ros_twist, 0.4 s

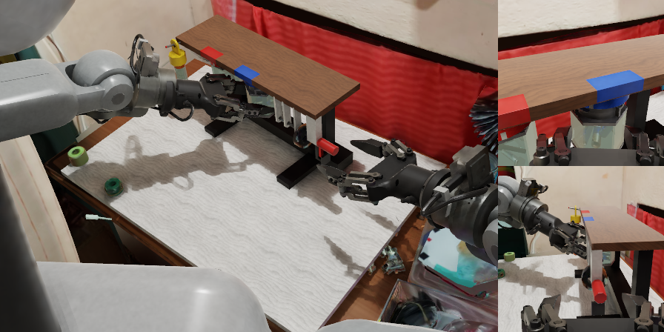R 462 -200 168, 67 70 -26, 72 -69 0, 72. L 637 -68 138, 35 -85 -39, -92 -38 0, 60. Camera -123 -199 736, 69 16 -70, 12 -99 -12

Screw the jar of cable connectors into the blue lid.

right_twist: {linear: {x: 0.000, y: 0.000, z: 0.000}, angular: {x: 0.00, y: 0.00, z: 0.00}}
right_gripper: {position: 0.073}
left_twist: {linear: {x: 0.000, y: -0.001, z: 0.021}, angular: {x: 0.00, y: -0.02, z: 0.02}}
left_gripper: {position: 0.052}
